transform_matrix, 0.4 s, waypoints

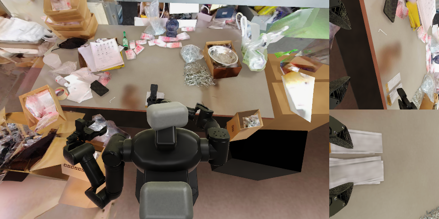R 502 74 38, 58 -7 -81, -14 -99 -1, 70. L 268 436 142, 75 -34 -58, -40 -92 2, 92. Camera -192 -2 1231, 46 1 -89, -1 -100 -1
right matrix: 0.802 -0.136 0.581 0.502 -0.114 -0.991 -0.074 0.074 0.586 -0.007 -0.810 0.038; gripper: 0.070
left matrix: 0.536 -0.397 0.745 0.268 -0.210 -0.917 -0.338 0.436 0.818 0.025 -0.575 0.142; gripper: 0.092

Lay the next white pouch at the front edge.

right matrix: 0.796 -0.183 0.577 0.498 -0.146 -0.983 -0.111 0.057 0.588 0.004 -0.809 0.025
